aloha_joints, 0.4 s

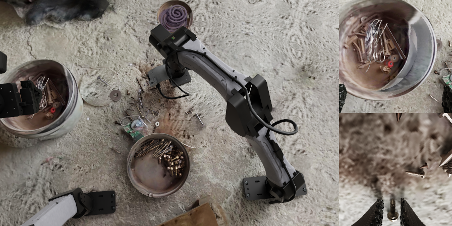R joints 36 146 131 -76 0 -70, 393 -26 15, -2 -1 -100, 96 27 -3, 19. L joints 13 78 99 -85 6 10, 276 358 296, 43 0 -90, 2 -100 1, 94. Camera 85 27 794, 24 -2 -97, -9 -100 0
[0.228, 1.363, 1.720, -1.481, 0.106, 0.179, 1.00, 0.624, 2.548, 2.292, -1.334, 0.004, -1.229, 0.20]

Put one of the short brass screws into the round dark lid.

[0.228, 1.363, 1.720, -1.481, 0.106, 0.179, 1.00, 0.624, 2.540, 2.267, -1.305, 0.001, -1.230, 0.15]
